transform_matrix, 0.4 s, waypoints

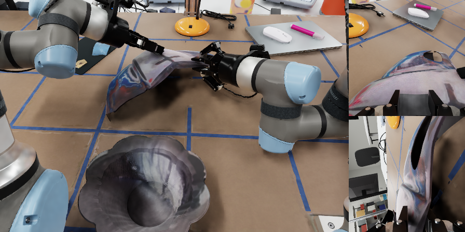R 507 -15 87, 67 65 -34, -33 -15 -93, 22. L 550 104 107, 39 -72 -57, -77 -60 23, 39. Camera -68 11 481, 68 5 -73, 6 -100 -1
right matrix: 0.662 -0.331 0.673 0.507 -0.741 -0.150 0.655 -0.015 -0.115 -0.932 -0.345 0.087; gripper: 0.022
left matrix: 0.507 -0.767 0.393 0.550 -0.348 -0.599 -0.721 0.104 0.789 0.229 -0.570 0.107; gripper: 0.039

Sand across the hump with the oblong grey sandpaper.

right matrix: 0.661 -0.331 0.673 0.507 -0.741 -0.150 0.654 -0.015 -0.115 -0.932 -0.345 0.087; gripper: 0.000
left matrix: 0.576 -0.737 0.354 0.559 -0.411 -0.636 -0.654 0.089 0.707 0.231 -0.669 0.103; gripper: 0.000
